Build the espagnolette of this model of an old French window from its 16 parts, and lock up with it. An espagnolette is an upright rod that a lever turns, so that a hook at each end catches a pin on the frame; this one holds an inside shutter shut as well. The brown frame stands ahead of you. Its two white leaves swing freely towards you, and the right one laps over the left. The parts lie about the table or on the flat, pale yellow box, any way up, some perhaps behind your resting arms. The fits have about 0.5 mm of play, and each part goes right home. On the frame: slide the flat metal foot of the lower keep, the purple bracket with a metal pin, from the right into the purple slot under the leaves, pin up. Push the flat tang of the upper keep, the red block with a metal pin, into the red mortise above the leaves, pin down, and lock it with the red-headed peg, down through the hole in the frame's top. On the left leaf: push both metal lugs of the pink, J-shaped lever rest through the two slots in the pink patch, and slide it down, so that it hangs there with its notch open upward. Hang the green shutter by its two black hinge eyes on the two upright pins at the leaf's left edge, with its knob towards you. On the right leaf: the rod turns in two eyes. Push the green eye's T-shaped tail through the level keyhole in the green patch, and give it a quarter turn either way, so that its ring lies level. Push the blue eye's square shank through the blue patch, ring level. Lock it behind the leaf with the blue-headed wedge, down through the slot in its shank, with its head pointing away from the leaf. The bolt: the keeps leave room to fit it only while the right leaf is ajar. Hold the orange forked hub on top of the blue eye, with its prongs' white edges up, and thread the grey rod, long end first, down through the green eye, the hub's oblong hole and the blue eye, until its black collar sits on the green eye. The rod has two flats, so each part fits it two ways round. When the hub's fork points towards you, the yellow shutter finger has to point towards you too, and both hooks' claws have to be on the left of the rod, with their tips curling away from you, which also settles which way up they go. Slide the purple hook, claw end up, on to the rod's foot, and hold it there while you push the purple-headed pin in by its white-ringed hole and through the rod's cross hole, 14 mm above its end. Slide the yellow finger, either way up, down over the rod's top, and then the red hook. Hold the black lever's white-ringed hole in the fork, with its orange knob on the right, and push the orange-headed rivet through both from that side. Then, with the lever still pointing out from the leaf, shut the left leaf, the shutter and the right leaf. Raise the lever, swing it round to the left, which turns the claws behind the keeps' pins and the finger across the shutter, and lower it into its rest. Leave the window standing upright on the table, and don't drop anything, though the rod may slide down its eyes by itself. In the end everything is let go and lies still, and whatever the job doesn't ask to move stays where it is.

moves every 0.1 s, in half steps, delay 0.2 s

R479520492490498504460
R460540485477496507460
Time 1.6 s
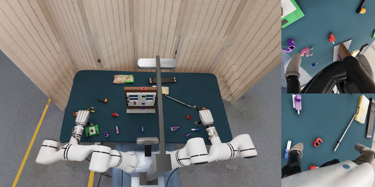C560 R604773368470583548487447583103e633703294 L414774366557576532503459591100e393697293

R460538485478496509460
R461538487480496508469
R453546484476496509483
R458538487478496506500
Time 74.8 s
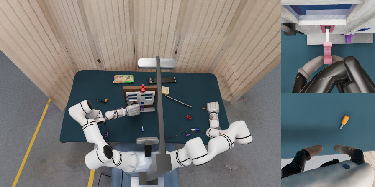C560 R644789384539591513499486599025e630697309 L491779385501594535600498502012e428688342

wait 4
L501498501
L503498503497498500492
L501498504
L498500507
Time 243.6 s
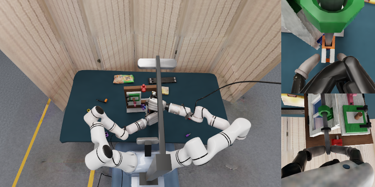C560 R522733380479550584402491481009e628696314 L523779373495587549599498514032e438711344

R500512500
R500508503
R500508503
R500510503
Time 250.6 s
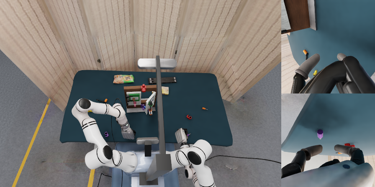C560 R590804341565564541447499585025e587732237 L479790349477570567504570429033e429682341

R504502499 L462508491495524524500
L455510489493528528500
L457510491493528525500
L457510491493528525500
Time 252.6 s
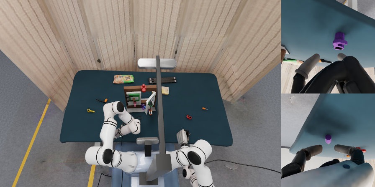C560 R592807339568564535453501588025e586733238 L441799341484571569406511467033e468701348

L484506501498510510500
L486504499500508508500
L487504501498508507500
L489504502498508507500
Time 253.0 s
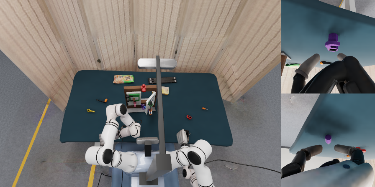C560 R592807339568564535453501588025e586733238 L438801340484571569404505473033e471705347

L489504502498508507500
Re513500505 L493502501500504506500
Re513500505 L496498501
L497498503
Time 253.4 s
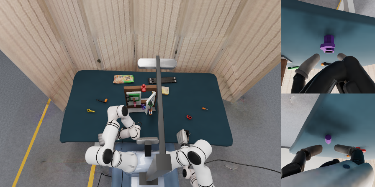C560 R593807339568564535453501588025e586733238 L436802340485571568403501478033e473707346

L497498503
L497498503
L497496500
L497496500
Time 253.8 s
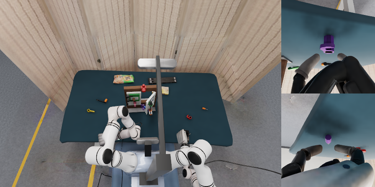C560 R592807339568564535453501588025e588733238 L436802340485571569403501478033e473708346

L497496500
L497498503
L497498503
L497498503
L497496500
L497496500
L497498500
L497498503
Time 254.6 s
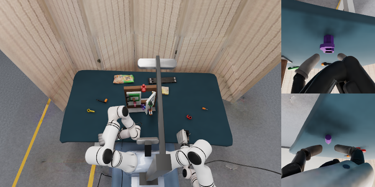C560 R592807339568564535453501588025e588733238 L436802340485571569403501478033e473708346

L497498503
L497498503
L499496501
L497496500
L497498500
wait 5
R506510503 L497510508
R511518506 L495520515
R512518508503500500500 L495524515
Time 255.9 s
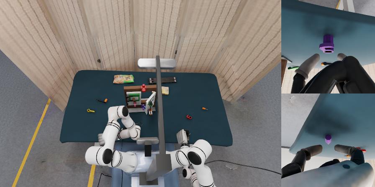C560 R592808339568564535453501588025e588733239 L436802341484571569403500478033e473708346

R508510506 L497518508
R508506506 L500514506
R508506506 L500514506
R507506505 L500514506
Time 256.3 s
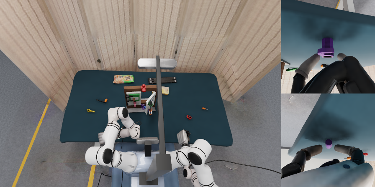C560 R594811340567564536453500588025e589735241 L435806343484571569403500477033e473711345

R507506505 L498512504
R507506505500500500492 L498510504
R506508503500500500492e515506513 L498508504
R503506503501502499493e514506512 L500506503500500500490
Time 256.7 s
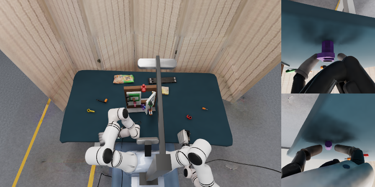C560 R595812341567564536453500588025e590736242 L435808344484571569403500477033e473713344

R500506500500500500495 L501504501500500500490
R499504501500500500482 L501502499500500500471
R500502500500500500483 L499500499500500500475
R500500500500500500490 L500500500500500500484
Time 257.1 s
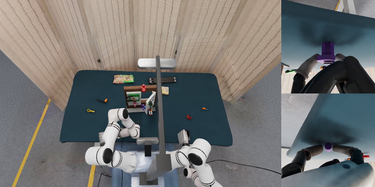C560 R596814341568564536453500588013e592737244 L435809345484571569403500477021e473713344

R500500500500500500490 L500500500499500499484
R500500500500500500490 L500500500499500499484
hold
hold
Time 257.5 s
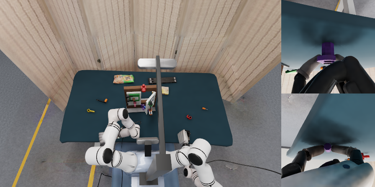C560 R596814341568564536453500588013e592737244 L435809345484571569403500477021e472713344

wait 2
R496470504500496497490 L503474500506498497490
R491440508500490492490 L506446503510494493490
R487454512502482485490 L510462508518490487490
R481484515501474477490 L514490512525484483490
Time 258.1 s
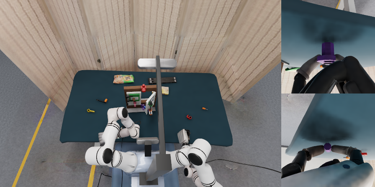C560 R595809342568562538451501587013e593736243 L435806344484570570403502476021e471711345

R476492522503470473490 L517504509525482480490
R475492523504470475490 L514504509527482479490
R475492523505470476490 L514504509524482478490
R475490523505470476490 L515504508524482478490
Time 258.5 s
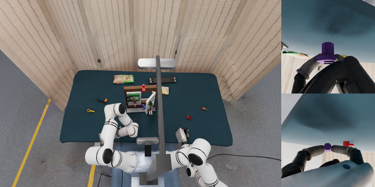C560 R591805346569550551437508577013e598733244 L438803346483558580408519467021e468703347

R476490522506470473490 L515502511524482478490
R476492522506470473490 L515504508522482477490
R478494520506470473490 L515502511522480477490
R478492520507470475490 L515502511518480475490
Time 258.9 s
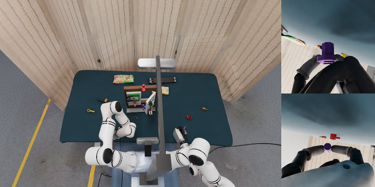C560 R586803350564536568424518563013e604734249 L440803348479545587417539460021e463700348

R478492520507470475490 L516502515518480475490
R478492523507470475491 L515502516518478475490e472478501
R478492523507470475491 L516504515514478474490
R479492522507470475491 L513502518513478472490
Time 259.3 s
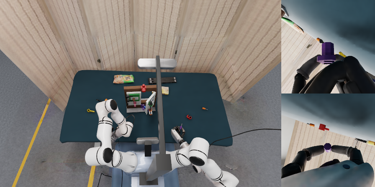C560 R581801355552520583416531545013e611733256 L444804351472536589435561455021e456695349

R479494522508470473491 L512500519513476472490
R479494522508472473491 L515498519511476471490
R479494522507472475491 L515498519508478471490
R479492522508470473491 L513496520507478469490
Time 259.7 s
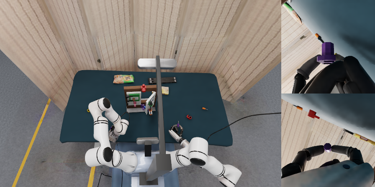C560 R577800358538509592415543530013e617731263 L447804354465534587454575452021e448692348

R479492522510470475491 L510494520507476469490
R478492520510470475491 L510494520506476471490
R478494520510470475491 L512494519504476469490e450480478
R476494519510470475491 L512494519506476468490
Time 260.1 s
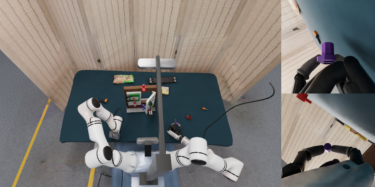C560 R572799363519498598419557516013e622729272 L450803358460538583479584451021e436688345

R478496520508470473491 L508496517506478468490
R478496520508470473491 L508498517506480468490
R475492520510470475491 L508498517506478468490
R476494519510470475491 L509498519506478468490
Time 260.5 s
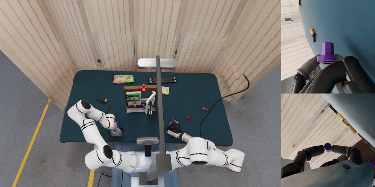C560 R568798367497491600429570504013e626725282 L453803362457545578506588453021e425685339

R485496511506482486491 L509500516504480466490
R496498504502494496491 L508500517504480466490
L503502516503478468490
L505504514503478468490
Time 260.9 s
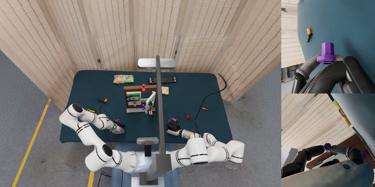C560 R564797370480487597438578497013e628721290 L456802365459553575533585458021e417685334

L509504516504482466490
L516502515507488466490
L511506512504484466490
L507510510504482466490
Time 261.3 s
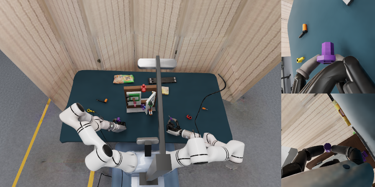C560 R564797370480488597438578497013e628721291 L457803369462560570558575468021e418686335

L508510509504482466490
L510512508504482466490
L512510510507482466490
L511510509507482466490
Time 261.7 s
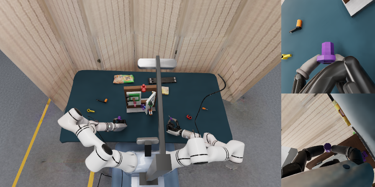C560 R565797370480488597438578497013e628721291 L459804372469566568580557480021e413697331

L511510509506482465490
L511510509507480466490
L512508508507480466490
L513510505506480468490
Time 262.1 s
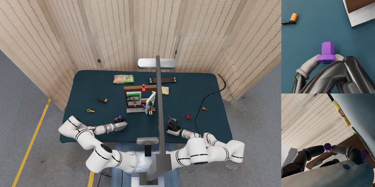C560 R565797370480488597438578497013e628721291 L461806374476569568592539493021e410708326

L508506503504488480490
L510504502502490482490
L510504508505486476490
L508506503505488479490
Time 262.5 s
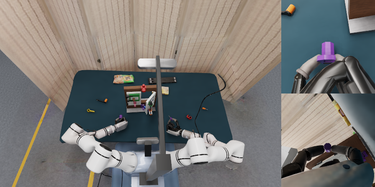C560 R564797370480488597438578497013e628721291 L463807375481571568598522505021e410720320

L510504502505486479490
L511504506507482475490
L508504503504486480490
L503502500500494492490
